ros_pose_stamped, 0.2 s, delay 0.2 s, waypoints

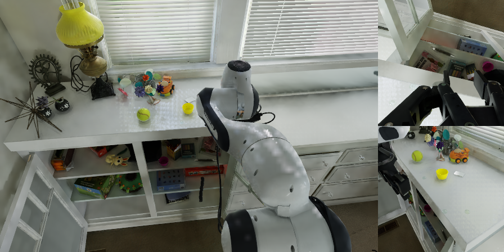R 552 -217 94, 20 -6 -98, 5 100 -5, 37. Camera -16 192 793, 64 -29 -71, -41 -91 1
pose: {position: {x: 0.5516, y: -0.2172, z: 0.0939}, orientation: {x: 0.022, y: 0.994, z: -0.028, w: 0.100}}
gripper: {position: 0.0374}

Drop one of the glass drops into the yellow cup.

pose: {position: {x: 0.5784, y: -0.2483, z: 0.0968}, orientation: {x: 0.000, y: 0.996, z: -0.028, w: 0.082}}
gripper: {position: 0.0371}
